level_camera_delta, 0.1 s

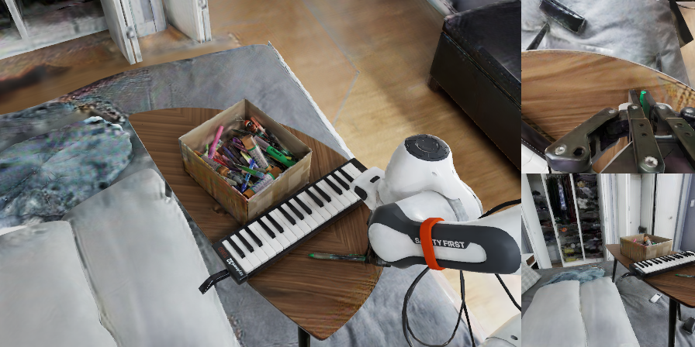R 234 956 553, -9 100 0, -4 0 -100, 8. Camera 973, 1 78 63, 100 -1 0

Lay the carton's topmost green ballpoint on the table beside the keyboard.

R500500500500500500495
